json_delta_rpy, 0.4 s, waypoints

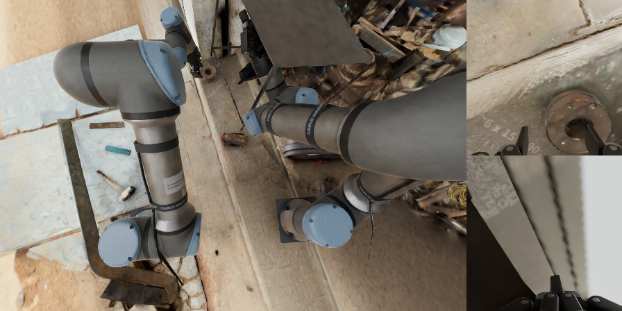R 591 -81 641, 59 49 64, -76 61 23, 0. L 745 91 225, 6 -22 -97, 99 -8 8, 59. Camera 81 -1 1054, 24 -5 -97, -7 -100 4

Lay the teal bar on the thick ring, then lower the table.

{"right": {"position": {"x": 1.0, "y": -1.2, "z": 3.9}, "rotation": {"roll": 0.4, "pitch": -0.5, "yaw": -0.2}}, "left": {"position": {"x": -8.2, "y": 79.8, "z": -26.1}, "rotation": {"roll": 0.5, "pitch": 1.8, "yaw": -1.0}}}
